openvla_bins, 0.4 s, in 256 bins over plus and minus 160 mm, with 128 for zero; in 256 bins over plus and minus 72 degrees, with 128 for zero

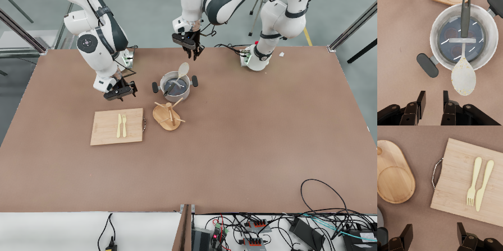R -338 -159 834, 1 34 94, -93 36 -12, 68. L 22 -396 857, 2 38 92, -85 -47 22, 30. Camera 939, -2 -34 -94

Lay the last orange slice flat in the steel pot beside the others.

128 128 128 128 128 128 192 127 128 128 128 128 128 87
